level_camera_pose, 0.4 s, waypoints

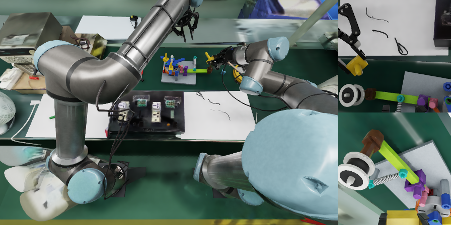R 232 530 525, -43 71 55, -63 20 -75, 36. L 98 454 597, 36 91 -20, -93 35 -10, 32. Camera 753, 0 93 38, 100 0 0
R558632381457571555437520425036 L525614399536591480407535490032

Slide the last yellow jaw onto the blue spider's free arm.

R558632381457571555437520425000 L539620395552580471425560528032
